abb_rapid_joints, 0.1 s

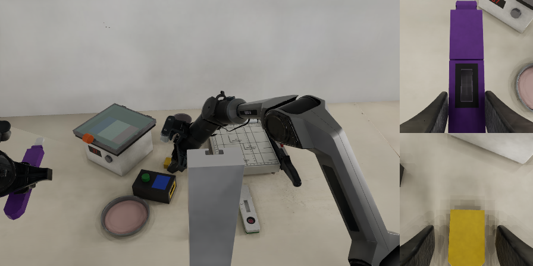R joints 29 135 -100 38 40 -73, 431 38 -17, 13 52 -85, 97 -24 1, 54. L joints 20 46 -31 -18 47 29, 212 328 159, 60 0 -80, 1 -100 1, 31. Camera -227 20 603, 78 -7 -62, -9 -100 0
T_ROB_R: MoveAbsJ [29.2,135.2,-99.9,37.6,39.9,-73.5], vmax, fine, tool0;
T_ROB_R: g_MoveTo 54.3;
T_ROB_L: MoveAbsJ [19.7,45.6,-31.5,-17.9,46.7,28.8], vmax, fine, tool0;
T_ROB_L: g_MoveTo 30.8;

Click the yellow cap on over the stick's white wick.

T_ROB_R: MoveAbsJ [29.2,135.5,-99.4,38.6,39.2,-73.6], vmax, fine, tool0;
T_ROB_R: g_MoveTo 53.4;
T_ROB_L: g_MoveTo 0.0;
